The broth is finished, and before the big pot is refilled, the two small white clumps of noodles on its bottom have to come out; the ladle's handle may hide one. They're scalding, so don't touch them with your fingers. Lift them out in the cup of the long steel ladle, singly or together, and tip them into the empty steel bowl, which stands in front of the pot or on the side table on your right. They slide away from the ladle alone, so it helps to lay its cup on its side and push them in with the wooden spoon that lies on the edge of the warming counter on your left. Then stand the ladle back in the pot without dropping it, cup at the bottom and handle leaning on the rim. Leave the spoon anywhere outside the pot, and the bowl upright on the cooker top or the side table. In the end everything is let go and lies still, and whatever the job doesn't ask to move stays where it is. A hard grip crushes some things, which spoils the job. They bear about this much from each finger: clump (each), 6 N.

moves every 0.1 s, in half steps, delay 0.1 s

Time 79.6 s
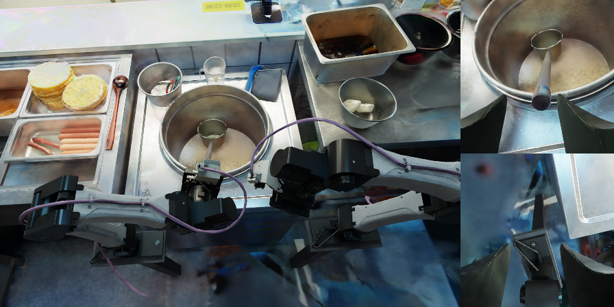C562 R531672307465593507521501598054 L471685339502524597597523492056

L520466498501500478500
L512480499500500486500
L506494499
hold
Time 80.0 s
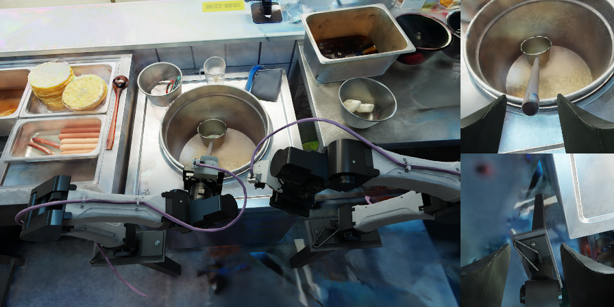C562 R531672307465593507521501598054 L474680339504523597599512493056

hold
hold
hold
hold
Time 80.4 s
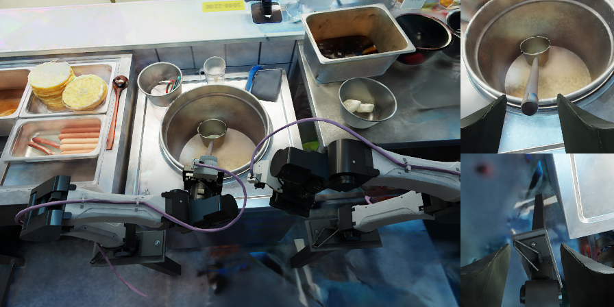C562 R531672307465593507521501598054 L474680339504523597599511493056

hold
hold
hold
hold
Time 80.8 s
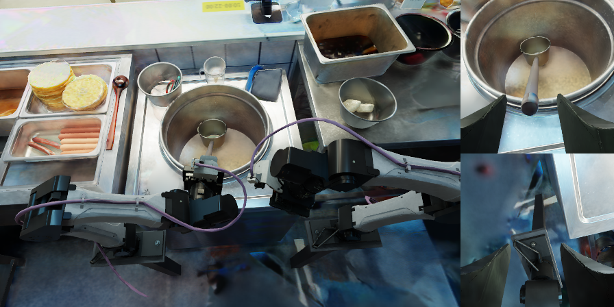C562 R531672307465593507521501598054 L474680339504523597599512493056

hold
hold
hold
hold
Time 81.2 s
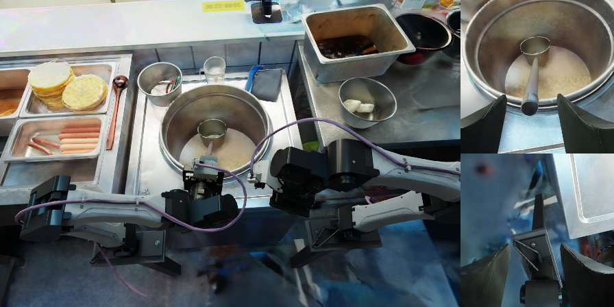C562 R531672307465593507521501598054 L474680339504523597599512493056

hold
hold
hold
hold
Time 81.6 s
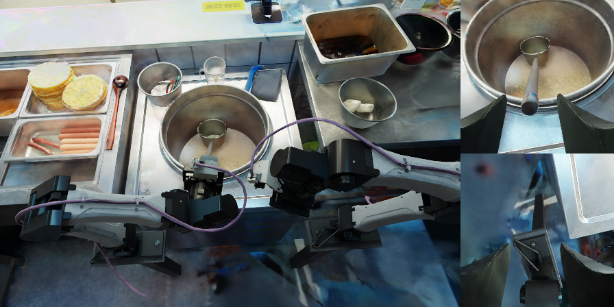C562 R531672307465593507521501598054 L474680339504523597599512493056

done
